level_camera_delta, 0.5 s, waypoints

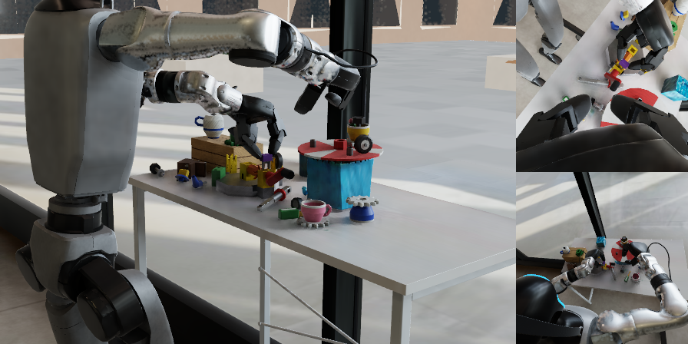R 83 175 1270, -47 76 44, 36 -29 89, 21, tips -25 65 124, -24 92 117, -53 38 50. L 14 288 1401, 27 88 -40, 85 -1 53, 20, tips 21 70 121, 22 94 123, 50 39 48. Camera 372, 0 22 97, 100 -1 0

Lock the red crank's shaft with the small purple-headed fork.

R500500500500500500506t500500500i500500500m500500500 L500498501503508503480t500500500i500500500
